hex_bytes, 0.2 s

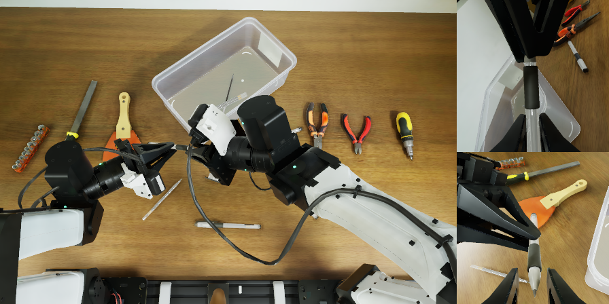R -55 577 225, -80 53 27, 41 15 90, 22. L -110 605 236, 85 15 51, 25 74 -63, 10. Camera 747, 1 93 36, 100 -1 0

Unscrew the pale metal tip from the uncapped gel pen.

7FB8048047F0808805FFF80080080080E7F480CFFF
